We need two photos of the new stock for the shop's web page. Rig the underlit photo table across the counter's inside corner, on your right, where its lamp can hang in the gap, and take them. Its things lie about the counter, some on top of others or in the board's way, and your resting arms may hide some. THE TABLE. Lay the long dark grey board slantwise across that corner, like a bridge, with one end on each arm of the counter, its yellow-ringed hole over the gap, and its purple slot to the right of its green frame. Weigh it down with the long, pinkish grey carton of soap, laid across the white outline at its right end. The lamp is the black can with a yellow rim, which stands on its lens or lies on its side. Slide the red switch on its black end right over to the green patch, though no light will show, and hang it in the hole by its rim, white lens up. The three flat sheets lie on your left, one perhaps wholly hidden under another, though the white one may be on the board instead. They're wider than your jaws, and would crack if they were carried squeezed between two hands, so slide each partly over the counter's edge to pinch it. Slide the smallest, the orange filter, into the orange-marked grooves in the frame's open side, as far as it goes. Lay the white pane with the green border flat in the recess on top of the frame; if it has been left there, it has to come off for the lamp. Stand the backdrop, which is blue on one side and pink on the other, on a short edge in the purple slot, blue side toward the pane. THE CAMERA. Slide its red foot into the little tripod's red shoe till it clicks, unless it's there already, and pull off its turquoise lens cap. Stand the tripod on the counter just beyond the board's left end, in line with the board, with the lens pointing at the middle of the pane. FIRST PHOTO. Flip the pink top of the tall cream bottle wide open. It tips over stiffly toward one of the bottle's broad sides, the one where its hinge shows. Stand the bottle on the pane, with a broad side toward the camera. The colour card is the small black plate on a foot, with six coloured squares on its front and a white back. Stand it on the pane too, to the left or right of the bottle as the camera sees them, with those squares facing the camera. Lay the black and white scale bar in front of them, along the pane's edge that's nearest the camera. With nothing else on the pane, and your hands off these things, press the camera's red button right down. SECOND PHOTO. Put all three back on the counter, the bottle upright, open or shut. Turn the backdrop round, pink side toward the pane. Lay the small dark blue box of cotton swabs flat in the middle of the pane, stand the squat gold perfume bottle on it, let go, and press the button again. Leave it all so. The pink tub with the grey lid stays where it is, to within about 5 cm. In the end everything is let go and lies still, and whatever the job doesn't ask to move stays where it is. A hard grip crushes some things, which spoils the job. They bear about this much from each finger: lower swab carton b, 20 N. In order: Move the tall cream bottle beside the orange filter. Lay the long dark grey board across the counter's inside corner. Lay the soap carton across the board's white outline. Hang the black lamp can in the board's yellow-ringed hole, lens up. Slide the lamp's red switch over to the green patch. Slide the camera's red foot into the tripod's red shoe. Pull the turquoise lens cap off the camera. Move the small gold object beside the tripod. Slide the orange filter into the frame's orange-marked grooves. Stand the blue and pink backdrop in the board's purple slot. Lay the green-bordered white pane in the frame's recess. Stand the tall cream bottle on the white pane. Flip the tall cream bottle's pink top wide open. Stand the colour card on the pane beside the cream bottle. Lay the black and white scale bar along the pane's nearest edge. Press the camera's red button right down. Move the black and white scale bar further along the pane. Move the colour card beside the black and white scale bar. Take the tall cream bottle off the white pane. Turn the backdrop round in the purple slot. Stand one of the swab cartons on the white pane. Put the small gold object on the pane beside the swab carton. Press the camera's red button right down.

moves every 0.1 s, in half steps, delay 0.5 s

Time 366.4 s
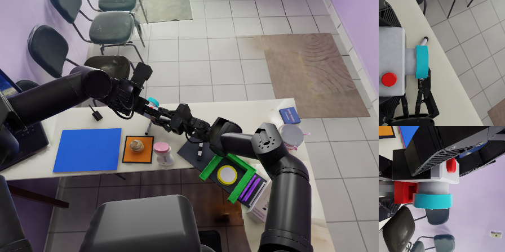C563 R459714380414524545546500589024e560649302 L460702373516594530588500453090e396612303

L503500506
L503500506
L503500506
L503500506
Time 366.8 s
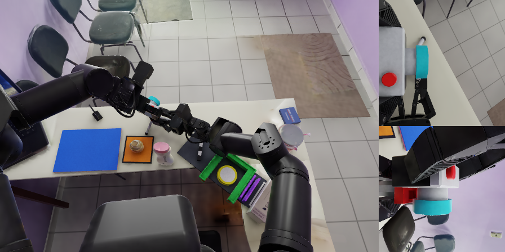C563 R459714380414524545546500589024e560649302 L460703375516594530588500453090e397612304

L503500506
L503500506
L505500508
L505500508
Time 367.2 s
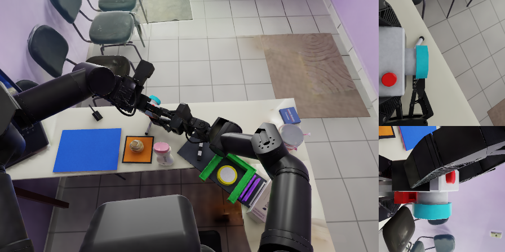C563 R459714380414524545546500589024e560649302 L461703376516594530588500453090e399612305

L503500506
L503500506
L503500506
L502500504
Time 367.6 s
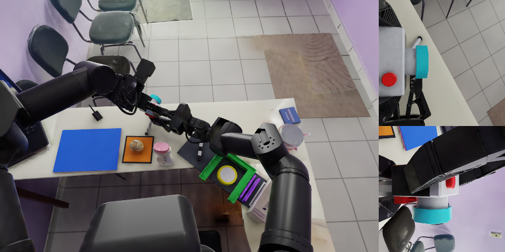C563 R459714380414524545547500589024e560649302 L462703377516594530588500453090e400612305

L502500504
L502500504
L502500504
L502500504
